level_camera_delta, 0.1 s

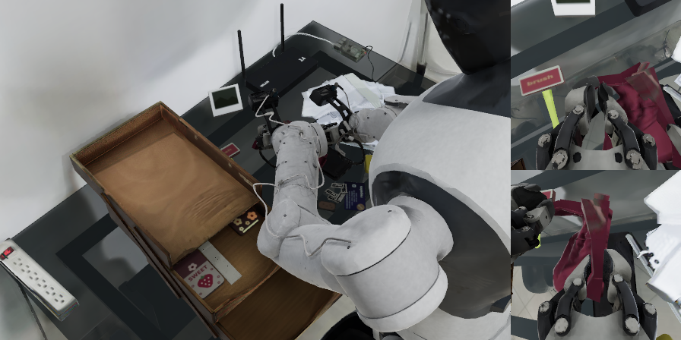R 147 1077 977, -67 65 37, 67 31 67, 16. L 31 1067 981, -27 64 72, 93 0 36, 0. Camera 1137, 0 78 63, 100 0 0

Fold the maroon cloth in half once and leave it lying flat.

R500500500500500500497 L515515489500501500500
